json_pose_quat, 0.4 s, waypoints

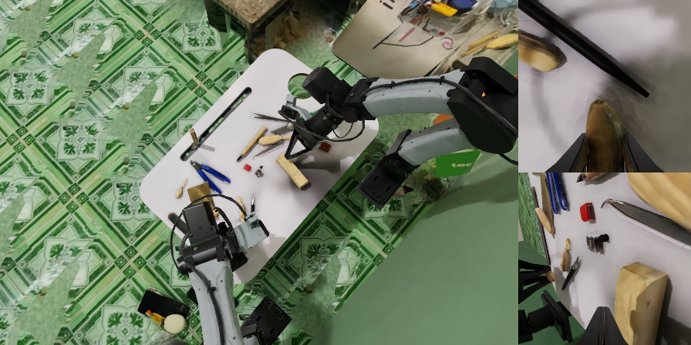R 221 -115 54, 16 81 -57, -9 -56 -82, 0. L 177 140 28, -3 -24 -97, -97 25 -3, 23. Camera 104 130 878, 17 -19 -97, -75 -67 0
{"right": {"position": [0.221, -0.115, 0.054], "rotation": [0.463, -0.882, 0.076, -0.049], "gripper": 0.000}, "left": {"position": [0.177, 0.140, 0.028], "rotation": [0.086, 0.608, -0.785, 0.084], "gripper": 0.023}}

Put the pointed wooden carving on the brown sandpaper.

{"right": {"rotation": [0.462, -0.882, 0.077, -0.048]}, "left": {"position": [0.239, 0.126, 0.066], "rotation": [0.073, 0.536, -0.835, 0.096], "gripper": 0.020}}
